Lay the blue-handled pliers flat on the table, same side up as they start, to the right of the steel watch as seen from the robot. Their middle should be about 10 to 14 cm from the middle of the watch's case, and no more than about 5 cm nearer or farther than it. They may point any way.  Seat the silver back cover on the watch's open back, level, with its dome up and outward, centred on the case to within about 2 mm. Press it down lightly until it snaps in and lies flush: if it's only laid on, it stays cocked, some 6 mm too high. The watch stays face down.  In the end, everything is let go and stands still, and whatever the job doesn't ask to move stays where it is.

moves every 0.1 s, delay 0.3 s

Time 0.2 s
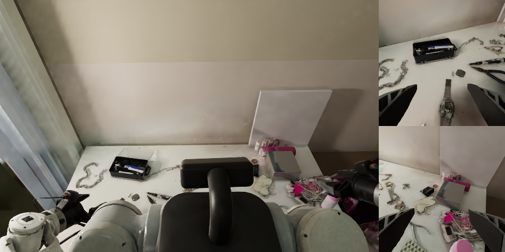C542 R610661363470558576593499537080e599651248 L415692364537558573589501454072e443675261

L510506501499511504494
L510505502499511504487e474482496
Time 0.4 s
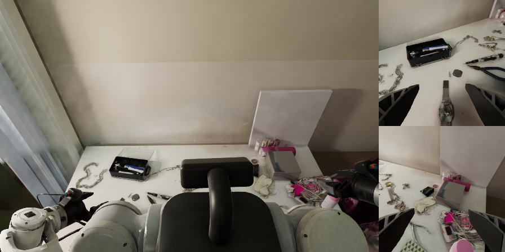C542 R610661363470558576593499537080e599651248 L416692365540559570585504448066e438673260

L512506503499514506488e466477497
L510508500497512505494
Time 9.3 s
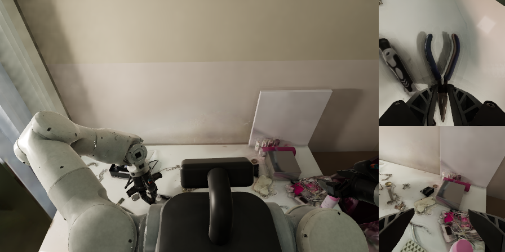C542 R610661363470558576593499537080e599651248 L459718376518595475421498438013e413599348

L487498491
L488498492
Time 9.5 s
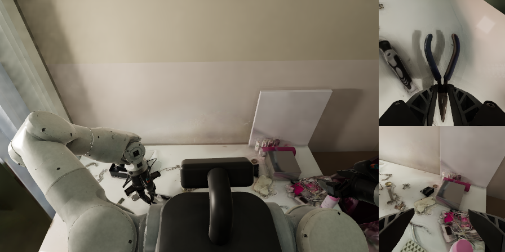C542 R610661363470558576593499537080e599651248 L457715375518595475421498438013e412597346

L488498491
L488497491
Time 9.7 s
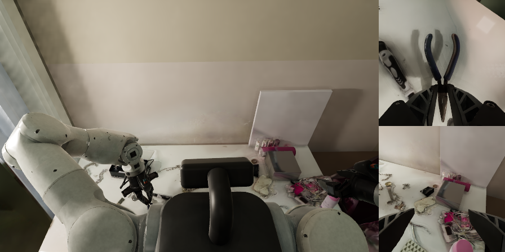C542 R610661363470558576593499537080e599651248 L455715373518595475421498438013e410597344

L489497492
L491498494
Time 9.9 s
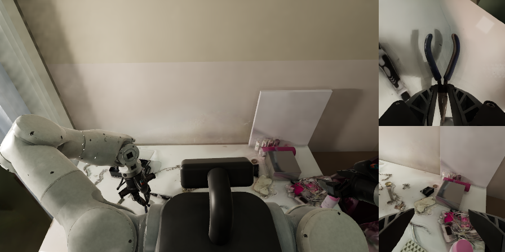C542 R610661363470558576593499537080e599651248 L452714372518595475421498438013e408597342

L492501494
L493504495
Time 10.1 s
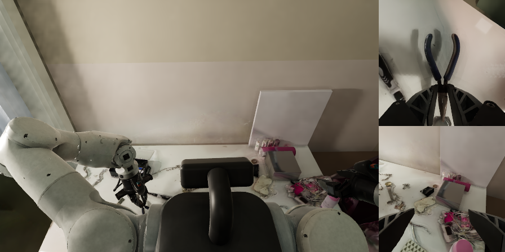C542 R610661363470558576593499537080e599651248 L450714370518595475421498438013e406597340

L494505495
L495504495
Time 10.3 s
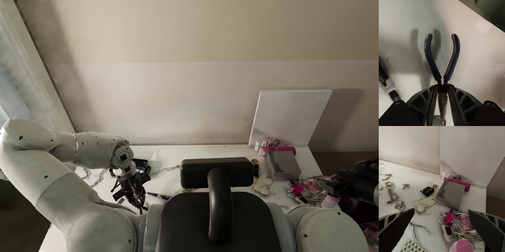C542 R610661363470558576593499537080e599651248 L448714369518595475421498438013e405597338

L495504495
L496504496
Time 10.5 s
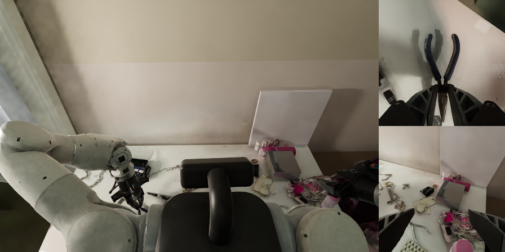C542 R610661363470558576593499537080e599651248 L447715368518595475421498438013e404597337

L496503496
L496503496
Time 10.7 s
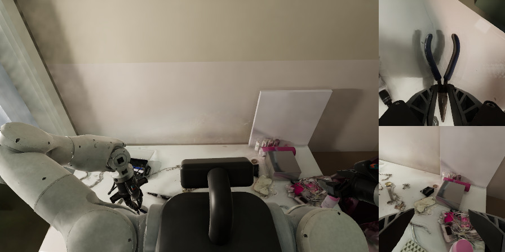C542 R610661363470558576593499537080e599651248 L446715367518595475421498438013e404597336

L497503497
L497502497
